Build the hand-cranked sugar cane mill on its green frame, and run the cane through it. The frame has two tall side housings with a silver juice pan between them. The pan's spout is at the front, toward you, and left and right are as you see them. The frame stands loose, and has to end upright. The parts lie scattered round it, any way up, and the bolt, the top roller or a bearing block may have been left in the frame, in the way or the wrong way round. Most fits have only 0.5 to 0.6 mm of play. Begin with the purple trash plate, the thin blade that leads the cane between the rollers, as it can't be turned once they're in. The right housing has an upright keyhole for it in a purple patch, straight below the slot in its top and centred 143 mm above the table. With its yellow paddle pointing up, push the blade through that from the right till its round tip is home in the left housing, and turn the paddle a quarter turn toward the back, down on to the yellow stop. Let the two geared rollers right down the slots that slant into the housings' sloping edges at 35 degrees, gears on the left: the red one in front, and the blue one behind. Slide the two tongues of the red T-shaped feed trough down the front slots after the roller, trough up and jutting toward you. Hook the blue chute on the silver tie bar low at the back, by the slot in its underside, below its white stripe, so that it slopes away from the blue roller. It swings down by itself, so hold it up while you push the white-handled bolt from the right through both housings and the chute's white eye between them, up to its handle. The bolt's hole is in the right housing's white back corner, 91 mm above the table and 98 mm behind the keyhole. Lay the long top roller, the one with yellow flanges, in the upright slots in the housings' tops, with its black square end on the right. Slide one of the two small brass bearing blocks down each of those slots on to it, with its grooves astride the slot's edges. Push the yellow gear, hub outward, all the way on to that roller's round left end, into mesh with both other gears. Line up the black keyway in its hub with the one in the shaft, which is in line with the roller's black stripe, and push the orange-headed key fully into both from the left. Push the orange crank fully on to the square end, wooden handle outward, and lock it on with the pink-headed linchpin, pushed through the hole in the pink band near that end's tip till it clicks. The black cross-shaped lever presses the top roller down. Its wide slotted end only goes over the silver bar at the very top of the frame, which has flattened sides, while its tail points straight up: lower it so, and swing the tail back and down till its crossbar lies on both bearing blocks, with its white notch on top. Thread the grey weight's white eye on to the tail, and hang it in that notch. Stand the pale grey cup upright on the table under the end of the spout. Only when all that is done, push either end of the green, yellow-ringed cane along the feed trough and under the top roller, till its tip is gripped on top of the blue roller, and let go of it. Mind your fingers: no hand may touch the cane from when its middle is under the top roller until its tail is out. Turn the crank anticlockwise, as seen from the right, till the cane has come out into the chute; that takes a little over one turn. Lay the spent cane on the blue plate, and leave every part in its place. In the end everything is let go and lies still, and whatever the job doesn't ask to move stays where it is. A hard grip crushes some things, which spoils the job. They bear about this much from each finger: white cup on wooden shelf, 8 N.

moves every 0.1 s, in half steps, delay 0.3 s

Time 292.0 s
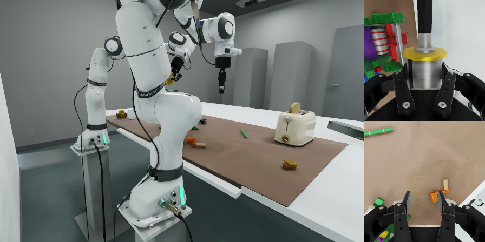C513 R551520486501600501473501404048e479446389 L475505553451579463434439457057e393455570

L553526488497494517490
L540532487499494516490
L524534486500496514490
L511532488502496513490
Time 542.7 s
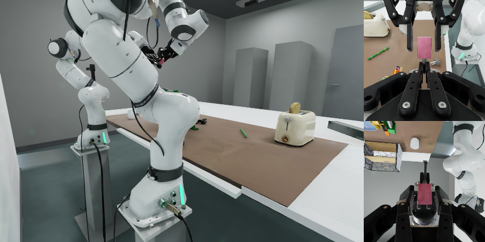C513 R471476526440545567427505431040e451457378 L469484529558559443428504431007e313458566

R499500498501500502460
R500500500501500502460
R502500499500500500461
R502502499500500500477
R501502497500500500478
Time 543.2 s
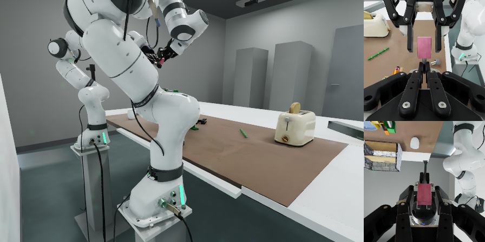C513 R470476526440544567427505431031e451457378 L469484529558559443428504431007e313458566

R501502497500500500478
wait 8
L500500500500500500514
L500500500500500500514
L500500500500500500514
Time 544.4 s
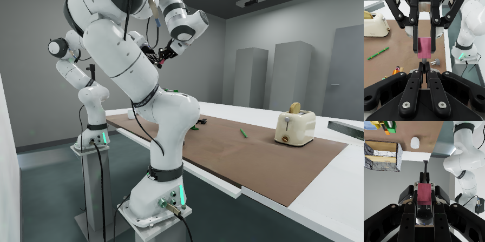C513 R471476526440544567427505432023e452457378 L469484529557559443427504431007e313458566

hold
R503498498
R504498499
R504498499
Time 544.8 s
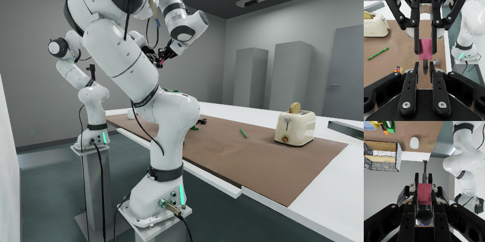C513 R470476526440544567428505431023e452457378 L469484529557559443427504431021e313458566

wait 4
L484486516
L470472530
L456458545
L443448554
L447460543
L457476529
L469494514
